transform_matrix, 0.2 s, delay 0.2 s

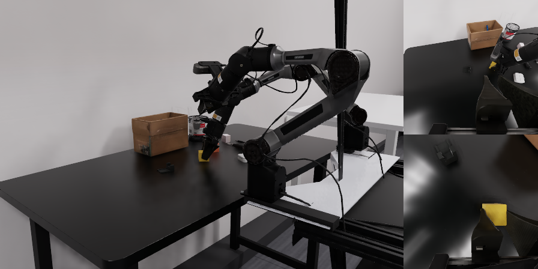R 334 146 24, 25 28 -93, 74 -67 0, 31. L 221 270 217, 73 -17 -66, -22 -97 0, 24. Camera -480 1046 392, 66 -72 -24, -73 -68 1
right matrix: 0.625 0.740 0.251 0.334 0.685 -0.673 0.279 0.146 0.375 -0.003 -0.927 0.024; gripper: 0.031
left matrix: 0.647 -0.223 0.729 0.221 -0.148 -0.975 -0.168 0.270 0.748 0.001 -0.663 0.217; gripper: 0.024

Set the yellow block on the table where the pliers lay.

right matrix: 0.623 0.738 0.257 0.336 0.684 -0.674 0.278 0.147 0.379 0.002 -0.925 0.018; gripper: 0.000
left matrix: 0.647 -0.224 0.729 0.221 -0.148 -0.975 -0.168 0.270 0.748 0.001 -0.663 0.217
